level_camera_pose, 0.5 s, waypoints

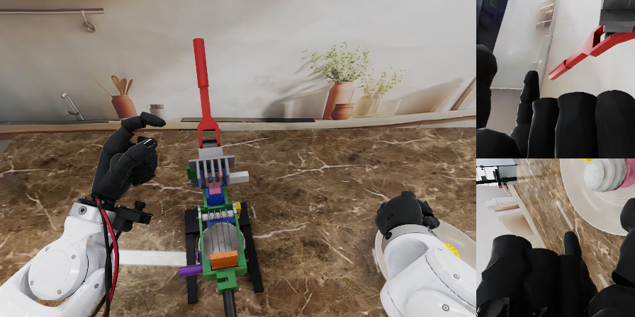R 349 495 265, 44 89 8, -18 17 -97, 53, tips -11 -113 206, 4 -181 199, -25 -133 94, -8 -135 88, 8 -125 80. L -126 289 323, 67 -74 5, 0 8 100, 35, tips -14 126 201, -2 168 193, -23 131 94, -13 128 84, 4 124 76. Camera 625, 0 73 69, 100 0 0
R587624316544589508482517403053t500500500i500500500m500500500r500500500l500500500 L469572331567426505500508600035t500500500i500500500m500500500r500500500l500500500

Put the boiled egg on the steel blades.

R601630315554582480466500406056 L468572331567426505501508600038t501500500i500499500
